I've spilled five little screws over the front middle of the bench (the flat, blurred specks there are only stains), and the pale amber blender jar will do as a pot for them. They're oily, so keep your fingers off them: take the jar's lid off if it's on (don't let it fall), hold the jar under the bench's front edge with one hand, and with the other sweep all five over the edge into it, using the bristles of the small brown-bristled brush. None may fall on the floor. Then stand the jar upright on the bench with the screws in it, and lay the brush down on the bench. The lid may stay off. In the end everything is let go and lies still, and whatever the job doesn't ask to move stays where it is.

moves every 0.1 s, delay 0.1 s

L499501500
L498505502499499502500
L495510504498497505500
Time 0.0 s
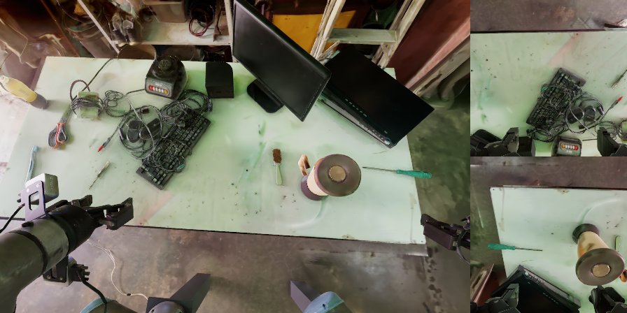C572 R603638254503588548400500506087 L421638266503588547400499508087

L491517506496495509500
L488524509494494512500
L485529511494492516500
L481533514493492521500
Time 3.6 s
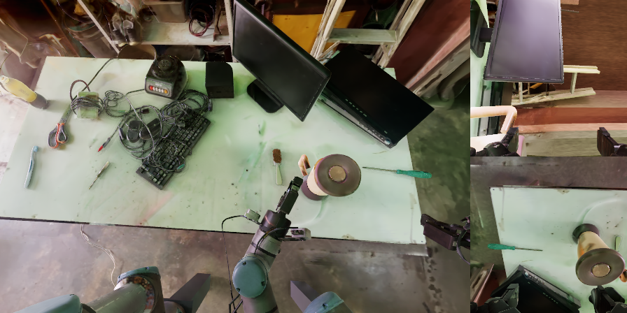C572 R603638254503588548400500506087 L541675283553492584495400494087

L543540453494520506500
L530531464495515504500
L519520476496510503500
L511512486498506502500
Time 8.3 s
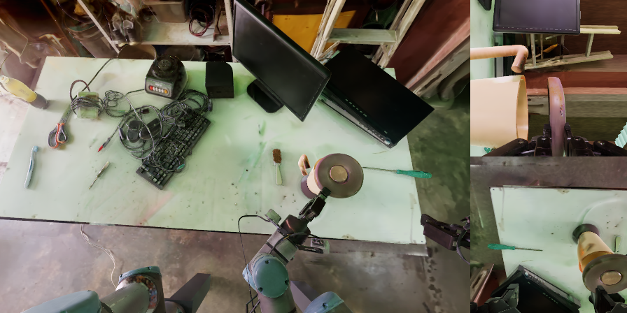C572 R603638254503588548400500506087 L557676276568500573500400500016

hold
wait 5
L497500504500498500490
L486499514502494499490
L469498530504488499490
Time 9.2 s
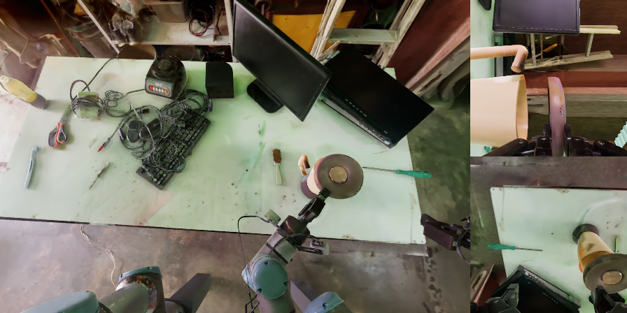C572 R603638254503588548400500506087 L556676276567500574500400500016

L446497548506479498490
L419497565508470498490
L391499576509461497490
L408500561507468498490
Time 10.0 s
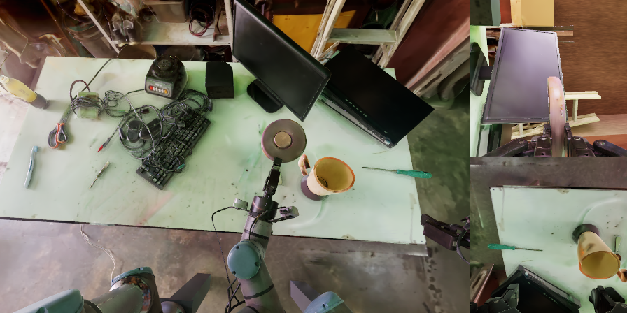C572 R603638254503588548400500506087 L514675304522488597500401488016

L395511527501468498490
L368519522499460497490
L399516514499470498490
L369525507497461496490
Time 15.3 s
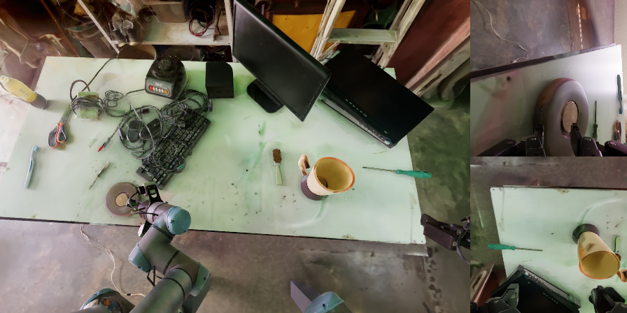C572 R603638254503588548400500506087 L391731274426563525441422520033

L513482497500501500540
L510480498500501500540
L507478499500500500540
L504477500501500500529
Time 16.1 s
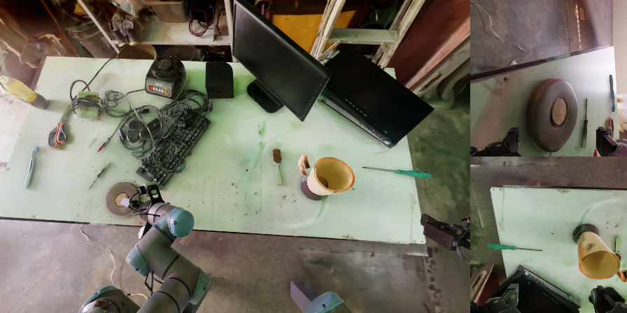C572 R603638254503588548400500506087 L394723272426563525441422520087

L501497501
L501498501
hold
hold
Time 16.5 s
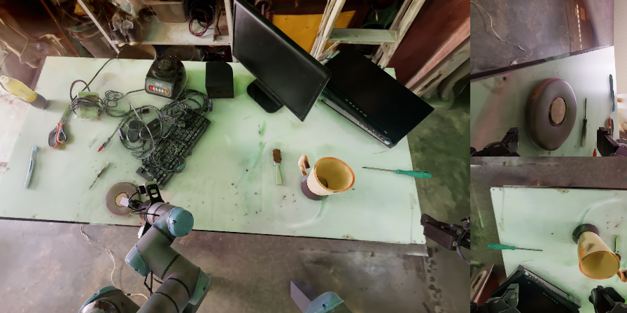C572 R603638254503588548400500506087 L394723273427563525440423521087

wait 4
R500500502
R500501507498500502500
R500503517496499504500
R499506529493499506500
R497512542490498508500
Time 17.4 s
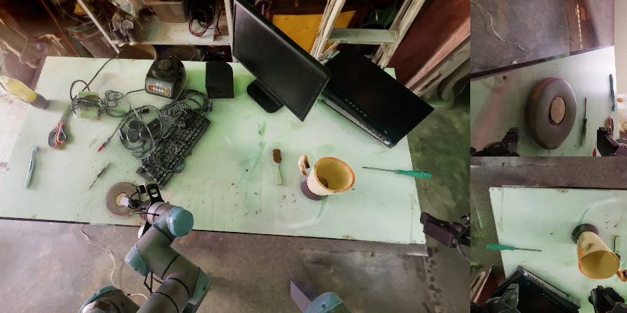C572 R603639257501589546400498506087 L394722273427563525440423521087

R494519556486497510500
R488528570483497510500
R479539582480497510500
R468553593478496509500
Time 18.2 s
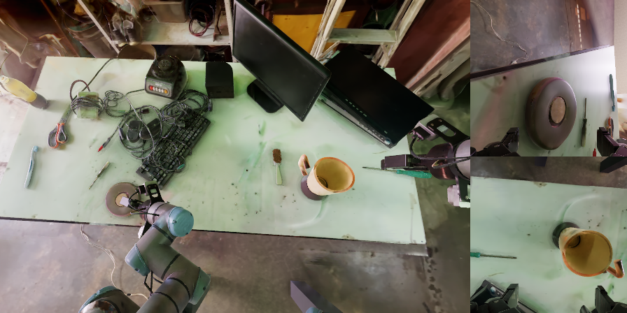C572 R592657292485597517401485504087 L394723273427563525440423521087

R445567563483497500500
R431581565482496498500
R418594562481496496500
R432577548485496496500
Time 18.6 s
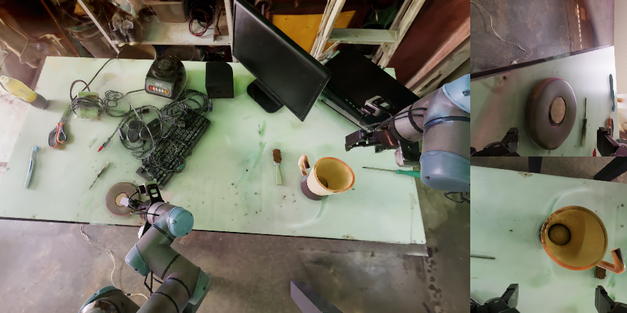C572 R578675309485599502401485503087 L394723273427563525440423521087

R420590545484496494500
R412597539484496493500
R429579529487497494500
R423586524487496493500
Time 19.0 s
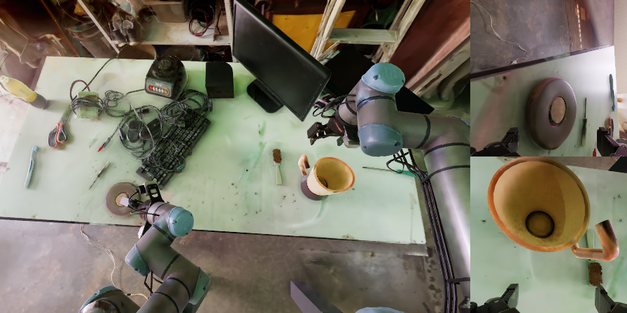C572 R558697320490599488400490501087 L394723273427563525440423521087

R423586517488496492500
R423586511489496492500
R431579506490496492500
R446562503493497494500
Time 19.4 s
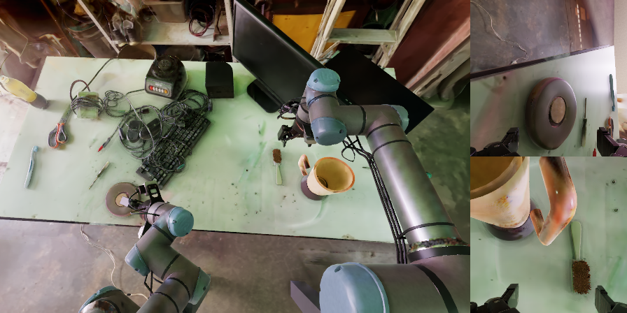C572 R541717324497597478400496499087 L394723273427563525440423521087

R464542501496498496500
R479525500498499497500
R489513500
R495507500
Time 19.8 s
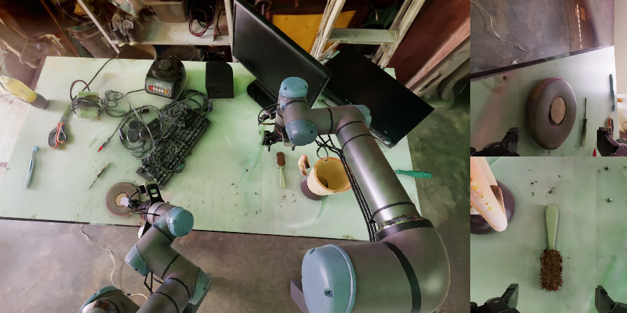C572 R532726324500597475400500497087 L394723273427563525440423521087

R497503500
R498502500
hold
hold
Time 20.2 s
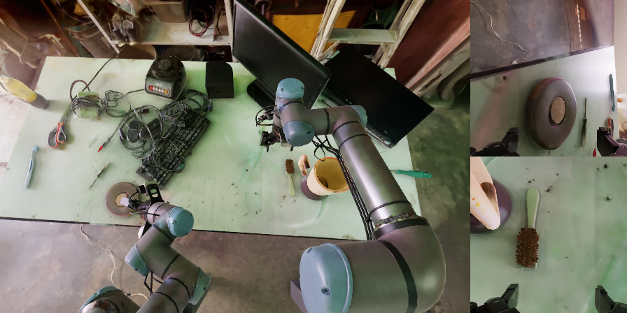C572 R532727324501597474400500497087 L394723273427563525440423521087

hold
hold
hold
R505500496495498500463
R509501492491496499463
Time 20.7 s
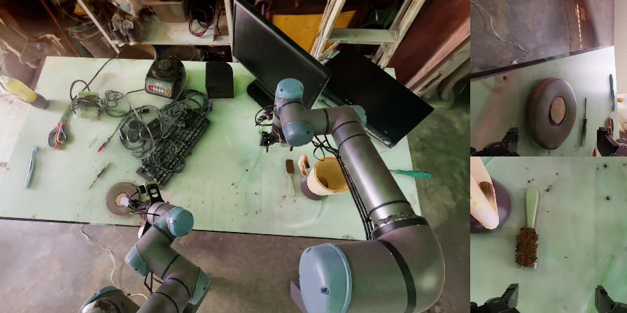C572 R531727324501597474400500497087 L394723273427563525440423521087

R514501487487494498463
R517502485484493497490
R518502483484492496473
R519502483484493496487
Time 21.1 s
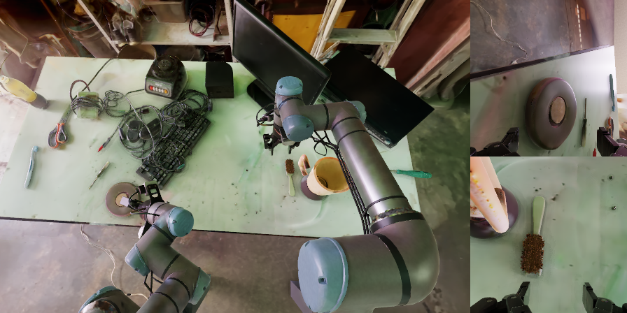C572 R534727321504593464400502492050 L394723273427563525440423521087

R519502482487494497500
R519502483490495498500
R519503483492496498500
R518503484494497499500
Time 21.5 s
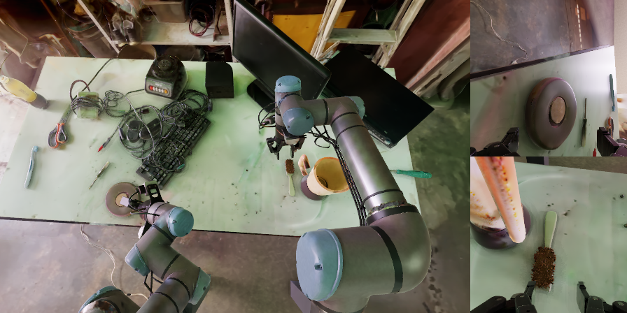C572 R539728317509589455401503487050 L394723273427563525440423521087

R516507485495498499500
R514509487496499499500
R510512491
R507515494
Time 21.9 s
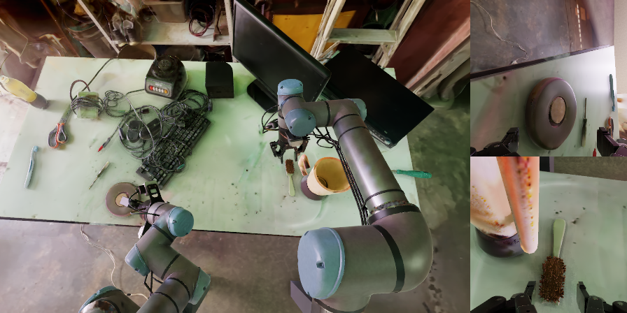C572 R542730313510587451401503485050 L394723273427563525440423521087

R504518496
R503520498
R502520498
R502518499
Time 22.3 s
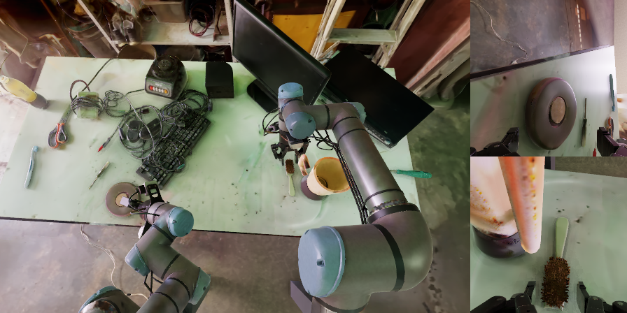C572 R543734313511587451401504485050 L394723273427563525440423521087

R502513499500499500460
R501510499500499500460
R501506499500500500460
R501504499
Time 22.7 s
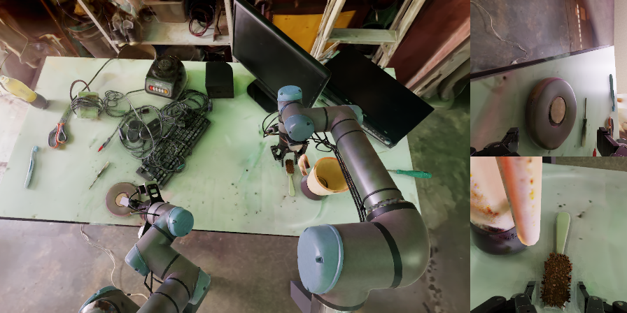C572 R543737313511587452401504485041 L394723273427563525440423521087

R501502499499500500460
R501502499499500500474
R501496499499500500474
R501490499499500500474
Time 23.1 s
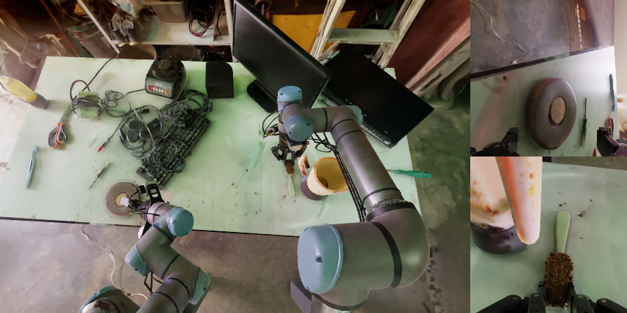C572 R543737313511587451401504485026 L394723273427563525440423521087

R500485499
R500480500
R497478500
R495477500
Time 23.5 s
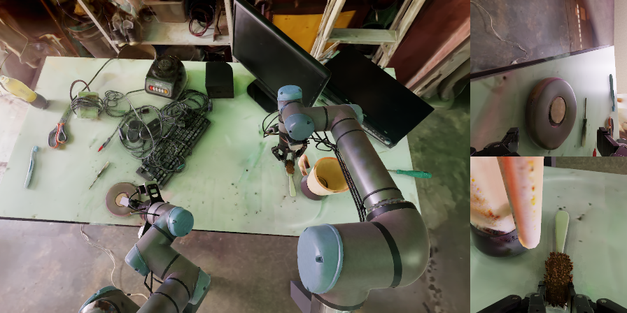C572 R543735312511586450401504485026 L394723273427563525440423521087

R491481500499501500490
R487483499
R484486499498502499490
R482489498498503499490
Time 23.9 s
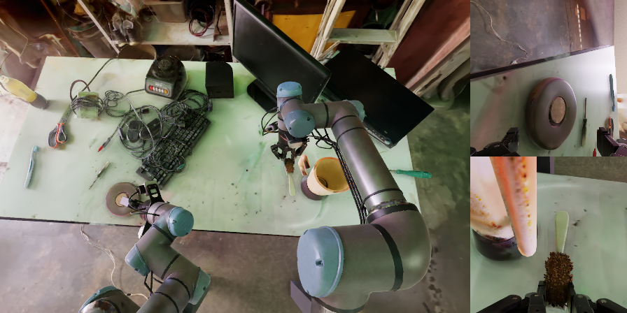C572 R541730312511586450401504485026 L394723273427563525440423521087

R481492498497503499490
R480494498497503499490
R484495498498502499490
R485495498498502499490
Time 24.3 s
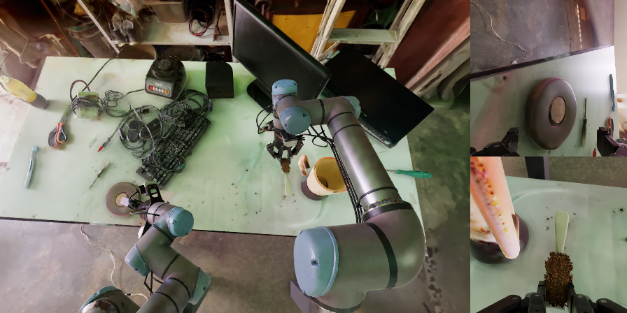C572 R536728312510585448401504487026 L394723273427563525440423521087

R486496498498502499490
R487496499
R487496499498502499490
R488496499
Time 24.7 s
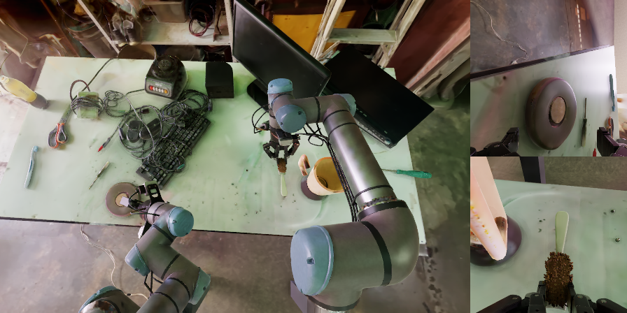C572 R533728312510584446401505489026 L394723273427563525440423521087

R488496499498502499490
R489497499
R490497499
R491497499
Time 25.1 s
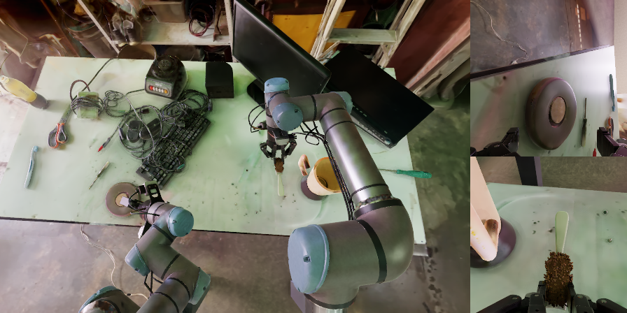C572 R531727311510583445401506490026 L394723273427563525440423521087

R492497499498501500490
R492497499
R493498499
R494498499
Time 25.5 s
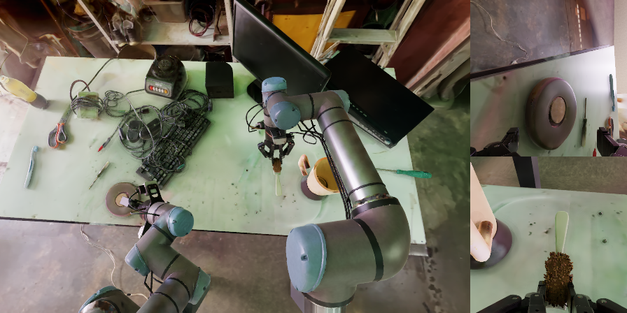C572 R529726311510582444401506491026 L394723273427563525440423521087

R495498499
R495498499
R495498499499501499490
R495498499
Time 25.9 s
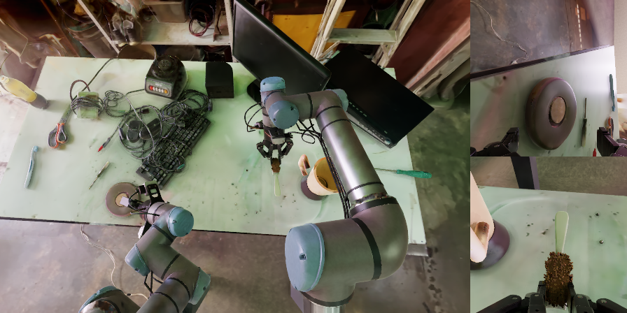C572 R528726311510582444401506491026 L394723273427563525440423521087

R495498499
R495498499
R496499500
R496499500
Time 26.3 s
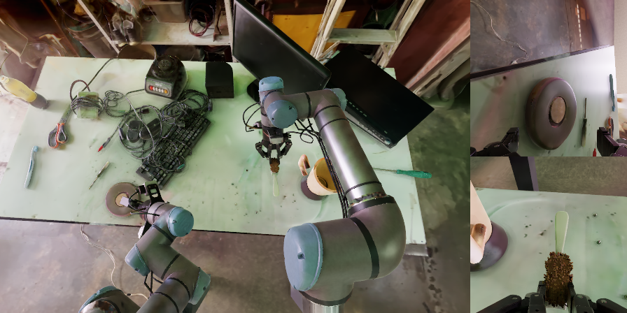C572 R526726311510582443401506491026 L394723273427563525440423521087

R496499500
R495498499499501500490
R495498499
R496498499
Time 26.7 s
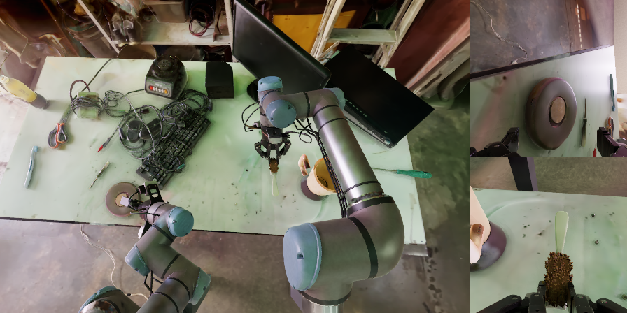C572 R526726311510581443401506492026 L394723273427563525440423521087

R497499500
hold
hold
hold
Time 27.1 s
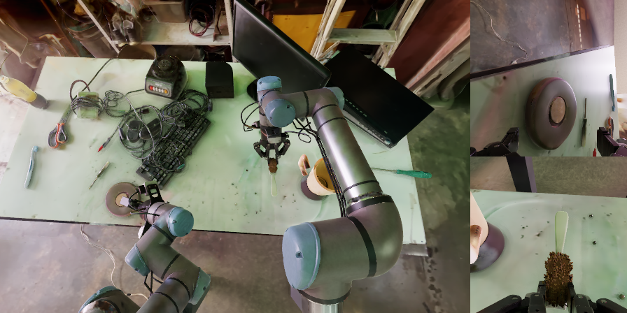C572 R525725311510581442401506492025 L394723273427563525440423521087

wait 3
L502500501502500499500
L508500504505498495500
L517500509510496489500
L530499515515494480500
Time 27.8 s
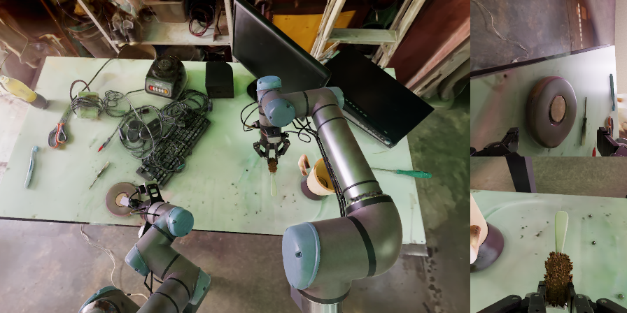C572 R525725311510581442400506492025 L395722274428564526438423518087

L544495522520492472500
L558488530526490463500
L573478538530489455500
L586465544533490448500
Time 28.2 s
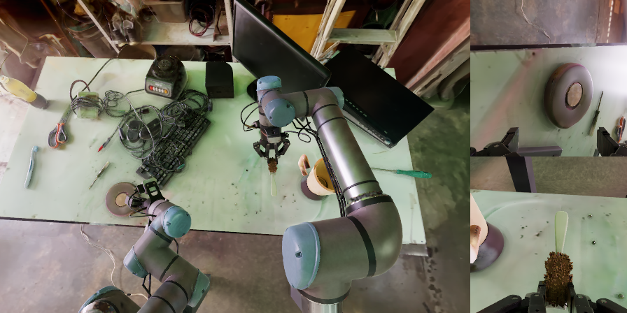C572 R525725311510581442400506492025 L406721279443575534421439501087

L597448548535491442500
L604429549536493438500
L582438537528496451500
L583422533528498450500
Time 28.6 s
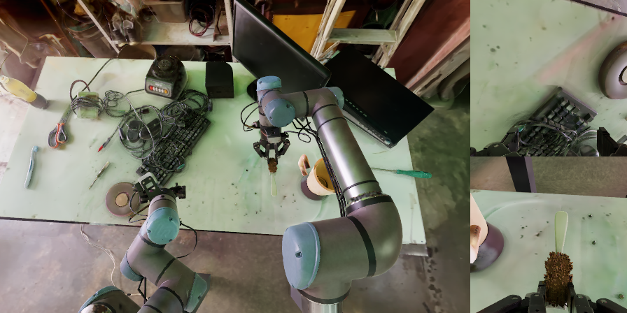C572 R525725311510581442400506492025 L429709290478581554403485482087

L584405527528502448500
L566421519522502459500
L569403514524505455500
L568389505525508453500
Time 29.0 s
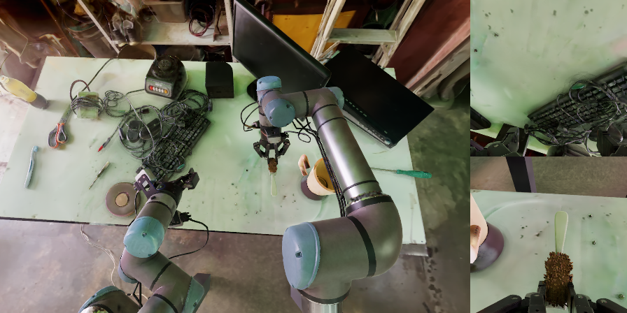C572 R525725311510581442400506492025 L447690296508571570405527484087

L553409501520507462500
L552395493522509460500
L548388483522511460500
L545380474523514459500
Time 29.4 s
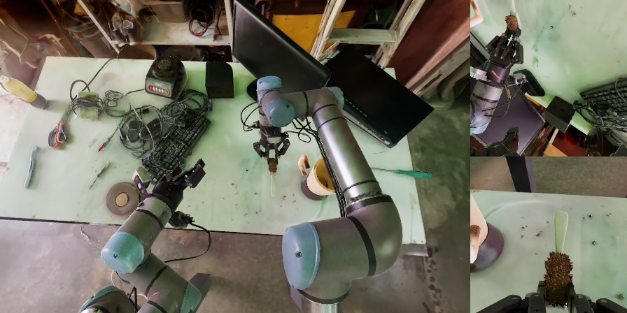C572 R525725311510581442400506492025 L461666297534550580419559498087

L534405477518511469500
L528409471517512471500
L521419470516512475500
L517428470514511478500
